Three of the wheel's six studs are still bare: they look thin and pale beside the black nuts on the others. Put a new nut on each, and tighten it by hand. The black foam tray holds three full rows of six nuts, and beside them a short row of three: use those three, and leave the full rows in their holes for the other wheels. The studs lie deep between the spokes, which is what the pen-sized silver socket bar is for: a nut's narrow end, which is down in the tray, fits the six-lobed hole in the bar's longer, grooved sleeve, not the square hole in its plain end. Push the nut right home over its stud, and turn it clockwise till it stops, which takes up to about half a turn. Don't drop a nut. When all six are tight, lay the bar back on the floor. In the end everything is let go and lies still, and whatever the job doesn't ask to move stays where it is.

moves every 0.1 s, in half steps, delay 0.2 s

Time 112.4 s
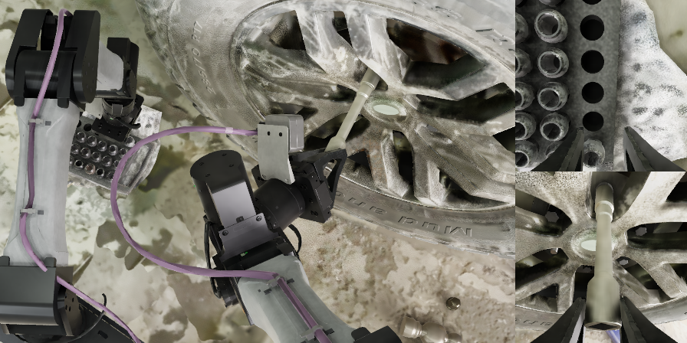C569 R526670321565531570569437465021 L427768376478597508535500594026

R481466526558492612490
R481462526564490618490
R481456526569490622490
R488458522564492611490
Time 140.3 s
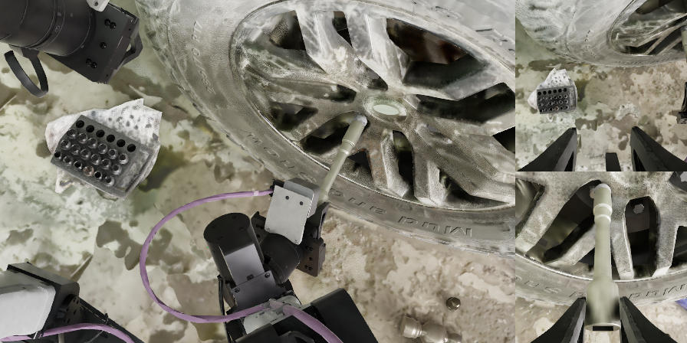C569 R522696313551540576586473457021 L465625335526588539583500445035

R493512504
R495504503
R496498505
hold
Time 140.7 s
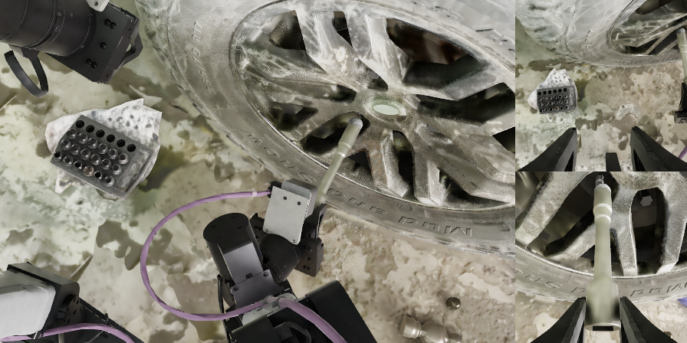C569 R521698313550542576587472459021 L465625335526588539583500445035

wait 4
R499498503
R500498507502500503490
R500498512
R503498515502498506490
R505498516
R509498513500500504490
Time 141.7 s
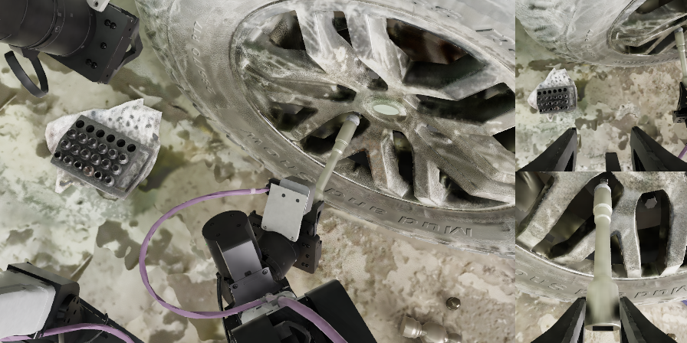C569 R520698314549542577587473459021 L465625335526588539583500445035

R507498515
R503498512501500502490
R504500509
R503500505
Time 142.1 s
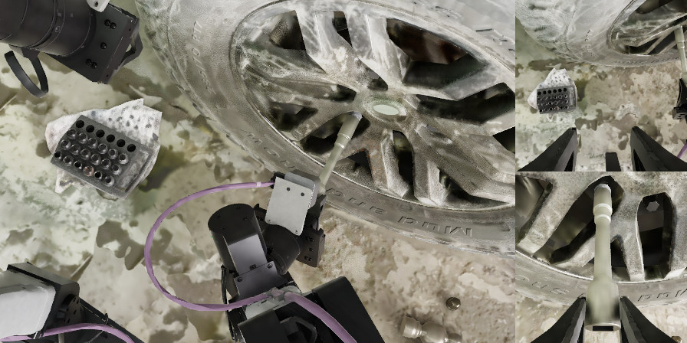C569 R521698316548542577588476458021 L465625335526588539583500445035

hold
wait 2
R502500503496498498490
R505502504494498494490
R506500510494498494490
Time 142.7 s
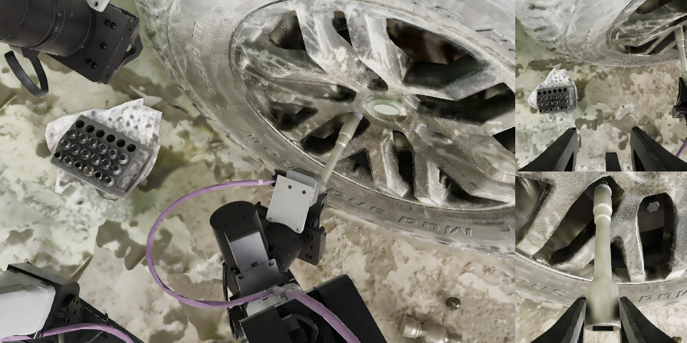C569 R522698317548543577588476458021 L465625335526588539583500445035

R508502512494498494490
R508502512494498494490
R506504510495500496490
R503504505
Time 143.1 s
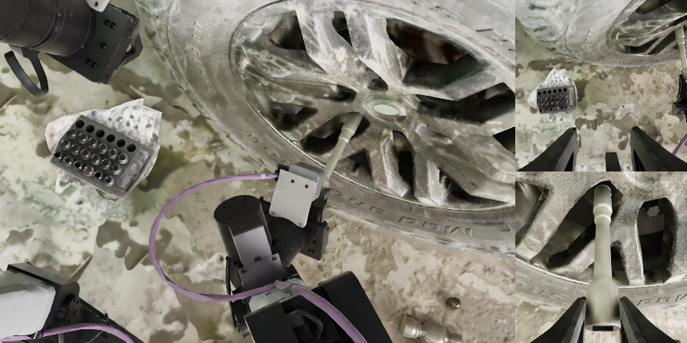C569 R523698319549543576587475458021 L465625335526588539583500445035

hold
R501504497
R501504497
R501504497
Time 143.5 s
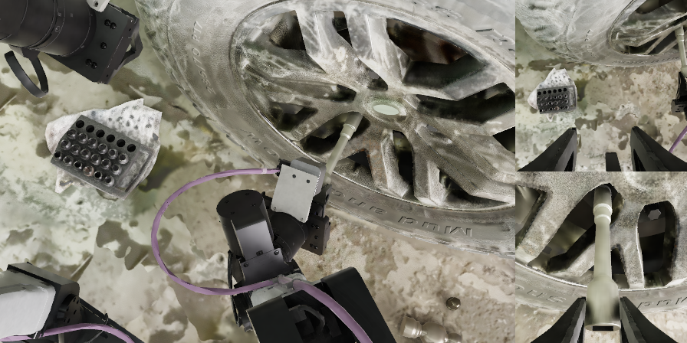C569 R523698320549543576587475458021 L465625335526588539583500445035

R501502497
R502502496
R501502494
R501502497
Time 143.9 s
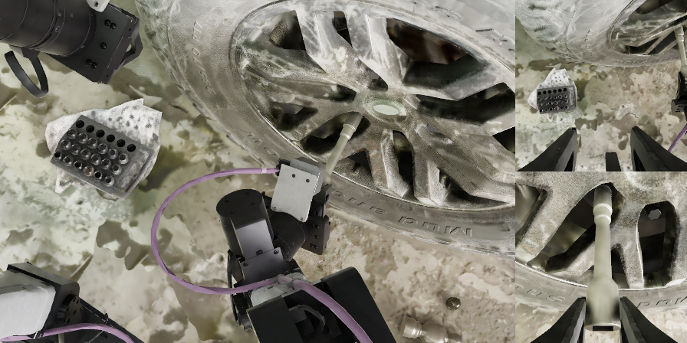C569 R523698320549543576587474458021 L465625335526588539583500445035

R501502497
R501502497
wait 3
R505500492492500484490
R507500488483500470490
R511498488473500446490
R514494489465502430490
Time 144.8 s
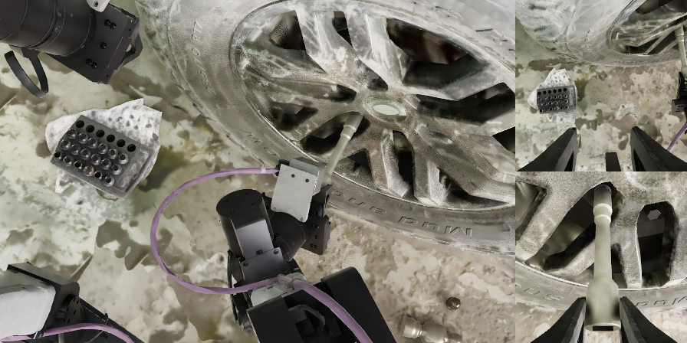C569 R524698320551543575586469460021 L465625335526588539583500445035

R510490494460502416490
R508484497459502407490
R502480499458502406490
R498478501462504408490
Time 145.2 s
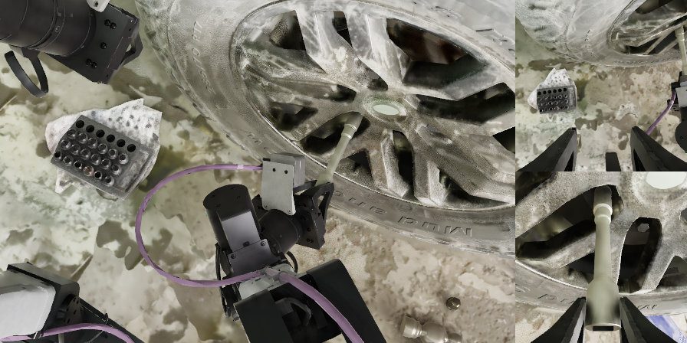C569 R525697320563536569569434471021 L465625335526588539583500445035

R496482500466504422490
R494490499473504436490
R496496498480502458490
R495502496487500473490
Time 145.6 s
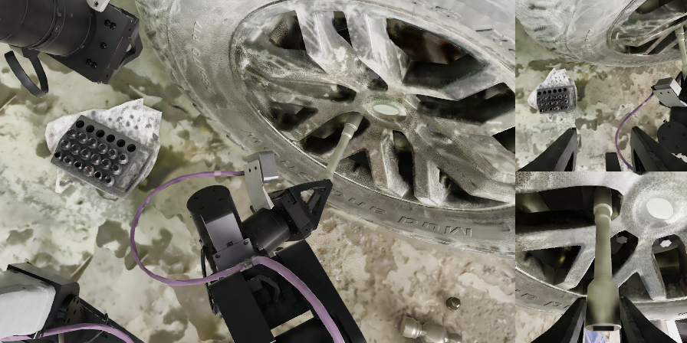C569 R525697320574521564539409486021 L465625335526588539583500445035

R500510500498500497490
R502518503507500515490
R501520509522500541490
R500520514530498562490
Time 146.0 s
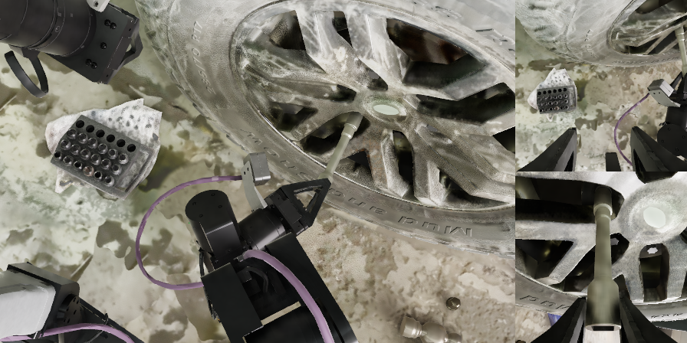C569 R525696320577516562526404492021 L465625335526588539583500445035

R496512519540496581490
R495502522546494594490
R493496526554494606490
R491490530559494614490
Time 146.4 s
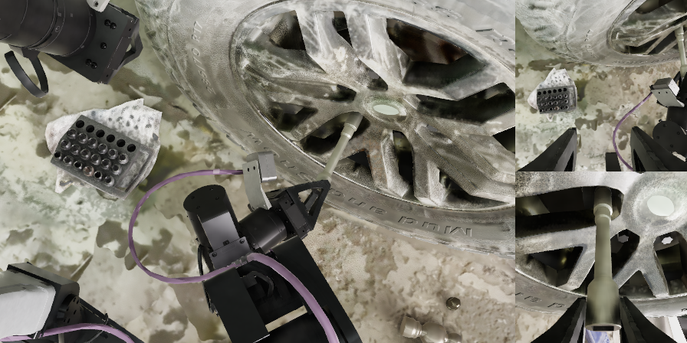C569 R524698320572525565550417476021 L465625335526588539583500445035

R486484533562494619490
R483476537566494621490
R479470535565492620490
R477462534569492618490
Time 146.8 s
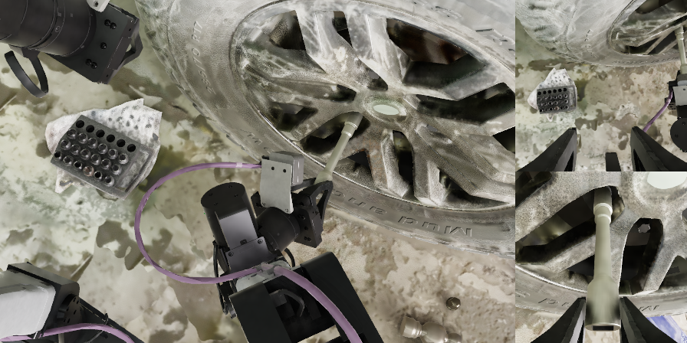C569 R524698321556540573582458461021 L465625335526588539583500445035

R478456533569492618490
R482452531570492617490
R488454526564494604490
R496458519557496592490
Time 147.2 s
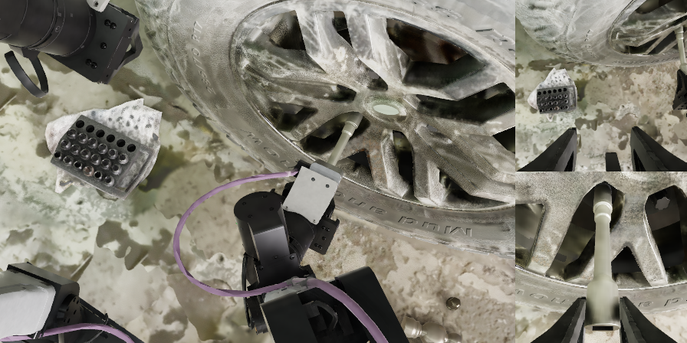C569 R523699322538544581590504456021 L465625335526588539583500445035

R503466515543498567490
R506474510533502548490
R506476510524502530490
R506476510520502520490
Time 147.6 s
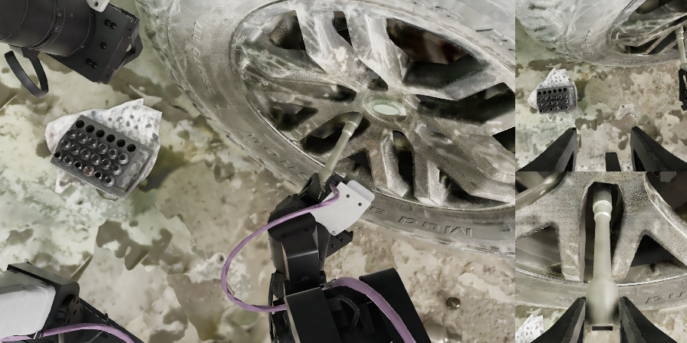C569 R523698322521540589580546461021 L465625335526588539583500445035

R509476511517502515490
R509478511515502512490
R508478509515502509490
R508478509515502509490
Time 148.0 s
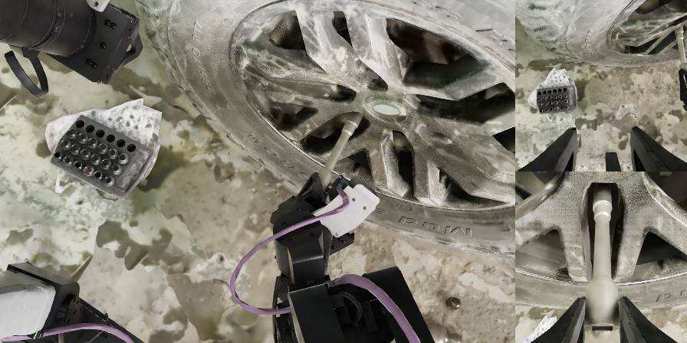C569 R523698322519539590578550462021 L465625335526588539583500445035

R506478510514502507490
R506478510513504506490
R506478510512504504490
R506478510511504502490
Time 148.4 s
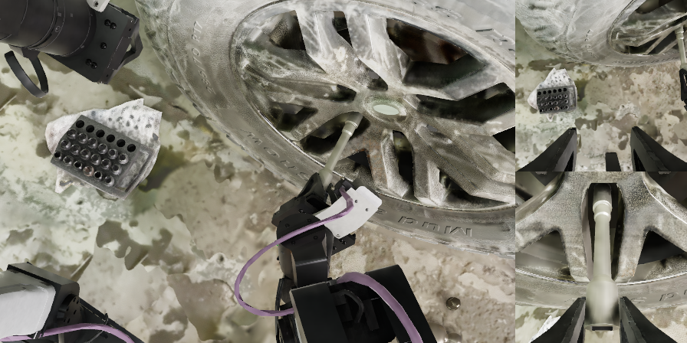C569 R523698322518538591576553463021 L465625335526588539583500445035

R506478510510504501490
R506478510510504501490
R506478510508504502490
R506478510508504502530
R506478510510504501530
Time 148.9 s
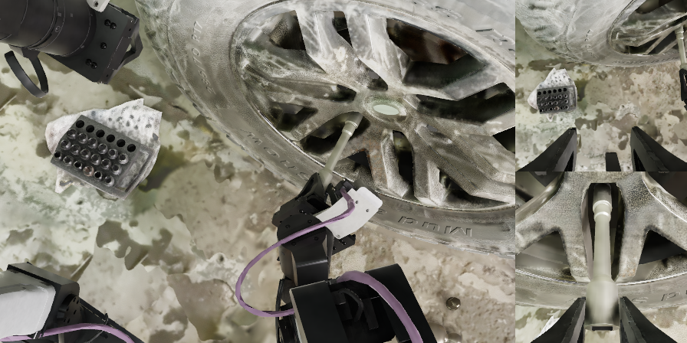C569 R523698322517538591576554463021 L465625335526588539583500445035

R505482508507502500525
R488510493493496497500
R481528486485494495500
R483530485483494496500
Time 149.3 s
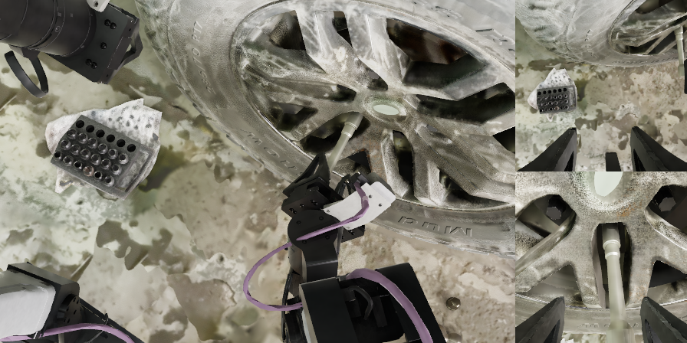C569 R527691326522528594572560465050 L465625335526588539583500445035

R486530485485494495500
R501536480475500476500
R513540475467502457500
R519536474454504425500
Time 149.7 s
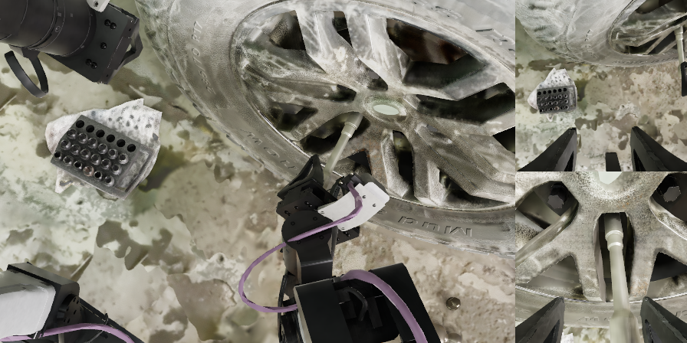C569 R525693325520531593574558465050 L465625335526588539583500445035

R524528478449506402500
R520512487444506384500
R518502491442506373500
R515506490439508368500
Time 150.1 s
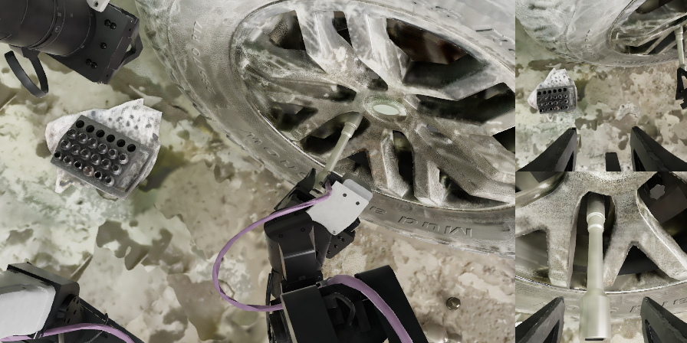C569 R525697322534539585588517457050 L465625335526588539583500445035

R515516486437510365500
R514532481436510379500
R513534480443510394500
R512528485460508426500
